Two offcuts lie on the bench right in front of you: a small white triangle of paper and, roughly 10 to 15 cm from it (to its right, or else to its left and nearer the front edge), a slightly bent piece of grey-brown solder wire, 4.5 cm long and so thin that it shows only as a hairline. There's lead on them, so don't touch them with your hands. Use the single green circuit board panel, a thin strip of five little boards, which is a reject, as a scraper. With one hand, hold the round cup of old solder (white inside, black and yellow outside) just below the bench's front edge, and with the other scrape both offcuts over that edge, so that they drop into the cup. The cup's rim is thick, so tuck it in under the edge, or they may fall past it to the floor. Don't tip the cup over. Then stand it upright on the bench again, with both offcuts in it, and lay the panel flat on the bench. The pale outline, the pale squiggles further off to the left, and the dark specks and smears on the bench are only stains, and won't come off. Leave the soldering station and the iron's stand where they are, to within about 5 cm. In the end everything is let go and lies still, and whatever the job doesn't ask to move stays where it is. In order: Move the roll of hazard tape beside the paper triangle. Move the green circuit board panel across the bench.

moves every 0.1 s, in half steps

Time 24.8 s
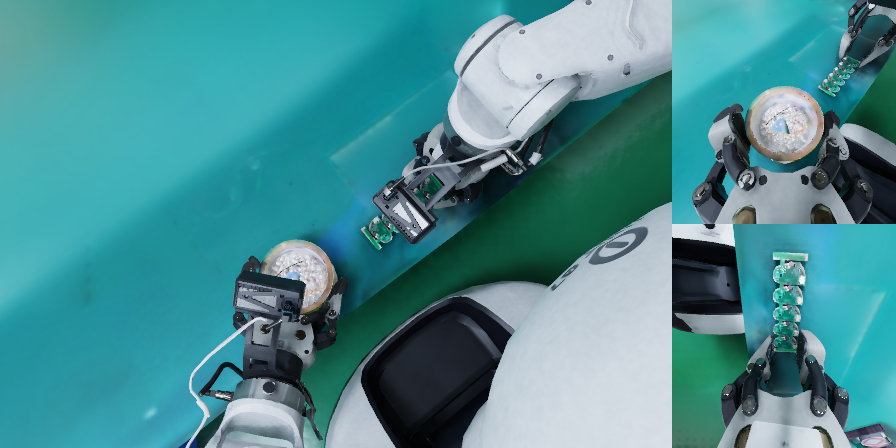C577 R529713310478596481435500576032e617633340 L489705287516539591598501483095e497644161

R499504502 L486510515
R500504500 L491508511
L496510505
R498504499 L500512503
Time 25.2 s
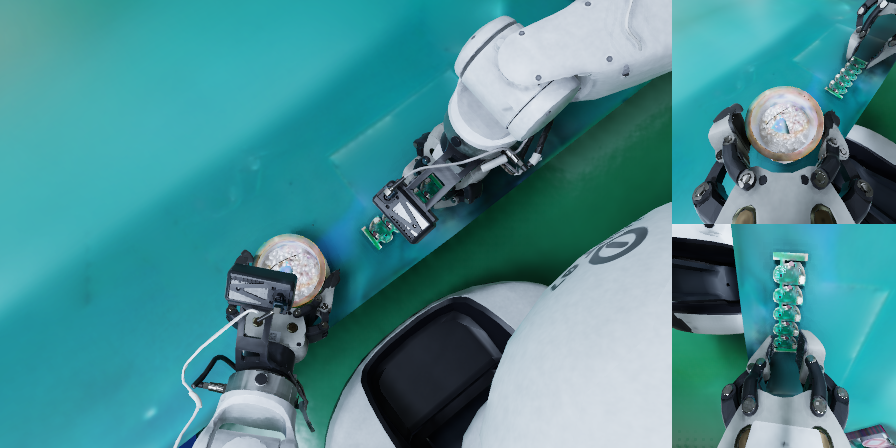C577 R530714311478596481435500576032e617633340 L487707289516539591599501483095e496645163

R497504500 L502514501
R498504499 L502514501
R498504499 L502516501
L502510501
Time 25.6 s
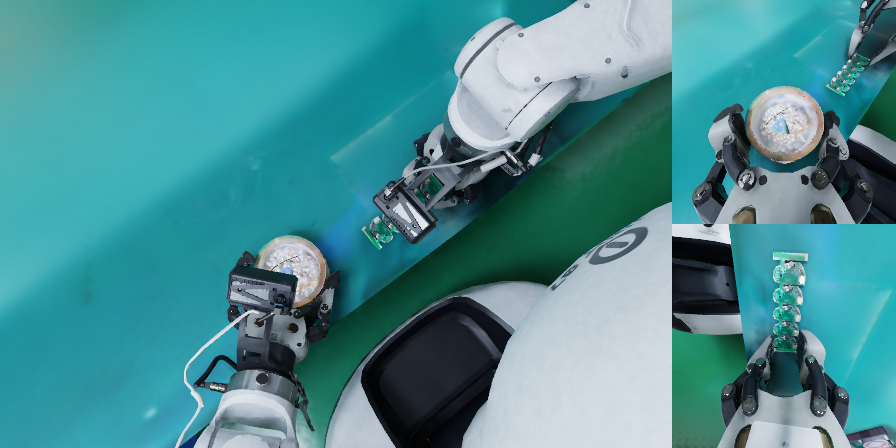C577 R530714311478596481435500576032e617633339 L487709289516539591599500483095e496646164

L502504501
hold
hold
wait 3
R499500502500500500526 L501502498500500500526
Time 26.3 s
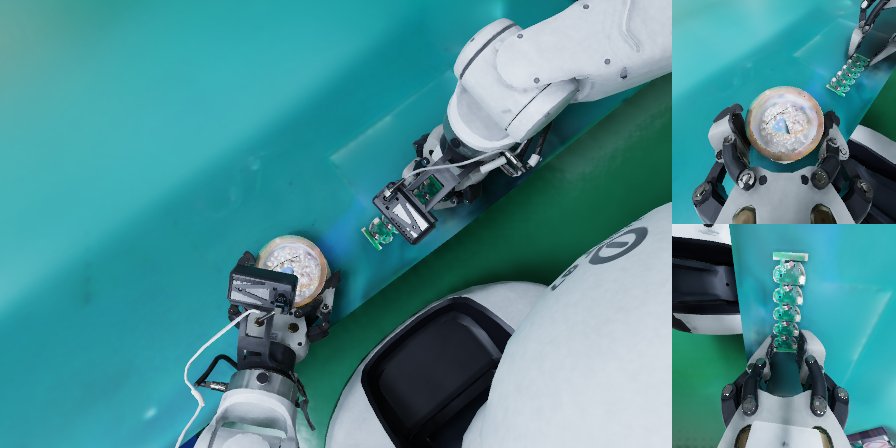C577 R530714310478596481435500576032e617633339 L487709289516539591598500483095e496646165

R499500502500500500526 L500502500500500500526
R500500500500500500519 L500502500500500500521
L501502498500500500505
hold
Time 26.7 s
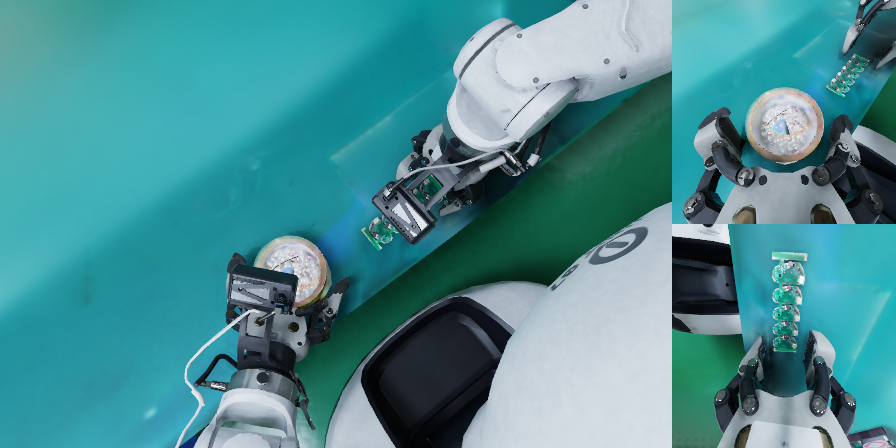C577 R529715311478596481435500576056e618633340 L487709289516539591598500483120e496646164

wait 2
R510464507 L498466486
R518430516 L495430474
R519412527 L492410471
R521412526 L493412470
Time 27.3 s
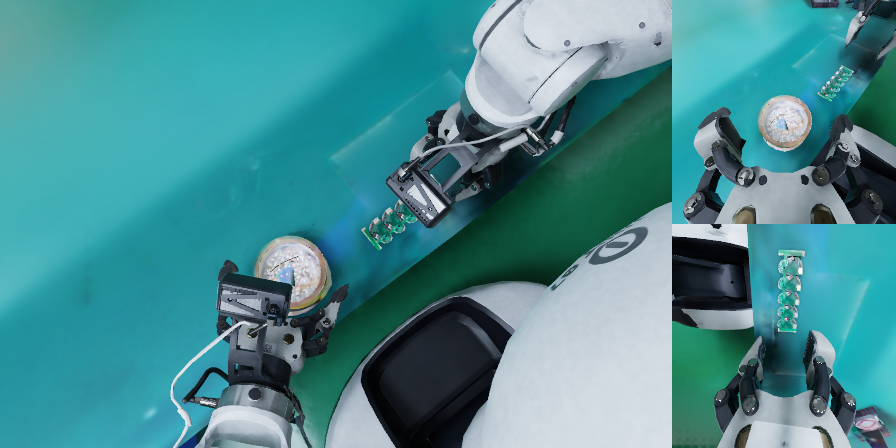C577 R533702313478596480435501576056e622628342 L486696285516539591599500483120e495640158

R512446517 L496446482
R503480510 L500482493
hold
hold
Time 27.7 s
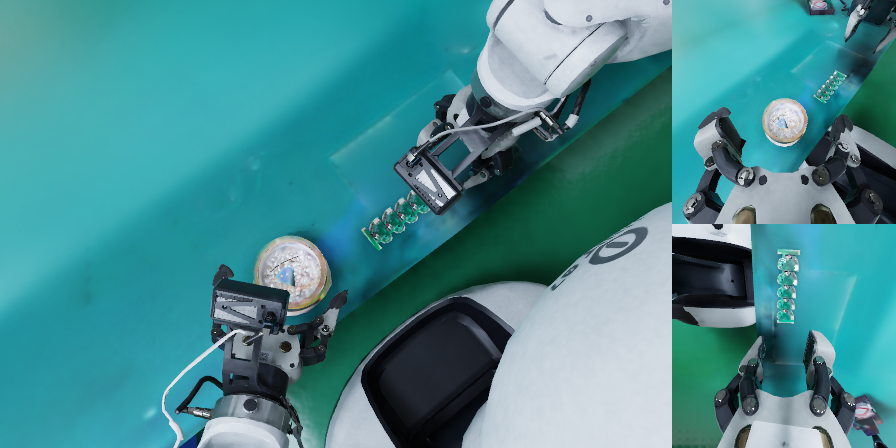C577 R534697314478596481435500576056e624625343 L486692283516539591598500483120e495637155

hold
hold
hold
hold
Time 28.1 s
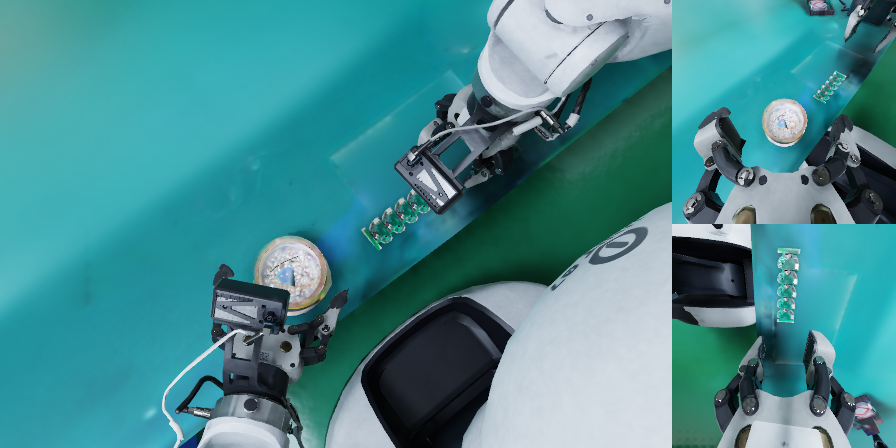C577 R534697314478596481435500576056e624625343 L486692283516539591598500483120e495637155

hold
hold
hold
hold
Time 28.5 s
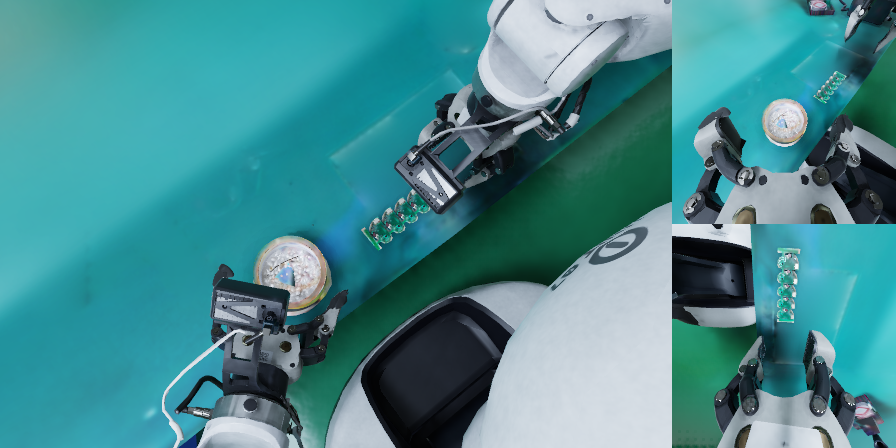C577 R534697314478596481435500576056e624625343 L486692283516539591598500483120e495637155

hold
hold
hold
hold
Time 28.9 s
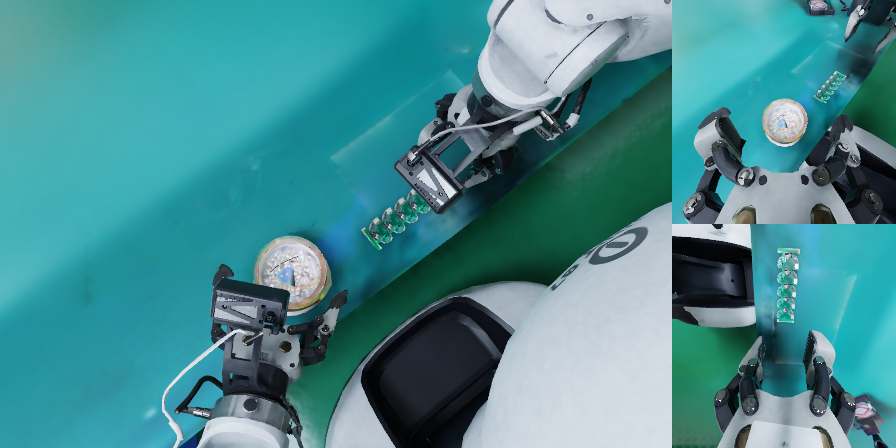C577 R534697315478596481435500576056e624625343 L486692283516539591598500483120e495637155

done
